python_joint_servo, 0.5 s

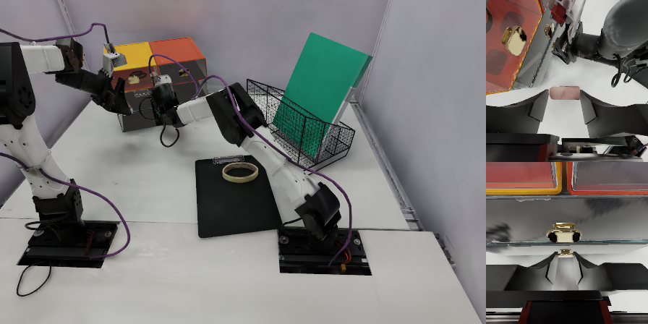R joints 50 152 121 8 27 10, 498 180 49, 88 34 -34, 37 -93 1, 35. L joints 8 89 69 -37 41 40, 373 270 157, 51 -59 -63, -72 -69 6, 66. Camera -437 -137 637, 76 3 -65, 4 -100 0
right.servo_j([0.873, 2.652, 2.114, 0.141, 0.472, 0.172])
right.gripper.move(0.035)
left.servo_j([0.141, 1.558, 1.209, -0.645, 0.720, 0.701])
left.gripper.move(0.066)

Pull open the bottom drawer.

right.servo_j([0.903, 2.507, 1.830, 0.265, 0.484, 0.179])
right.gripper.move(0.000)
left.gripper.move(0.025)
